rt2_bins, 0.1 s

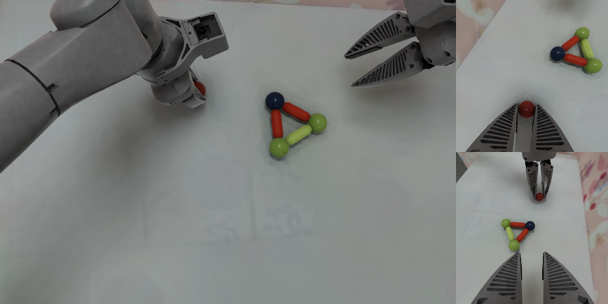R 577 -169 117, -4 51 -86, 100 9 0, 42. L 588 91 28, 10 -29 -95, -96 -29 -1, 32. Camera 285 132 799, 23 -11 -97, -8 -99 9

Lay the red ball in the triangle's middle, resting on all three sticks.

0 128 128 128 128 128 128 161 127 128 136 128 128 128 255
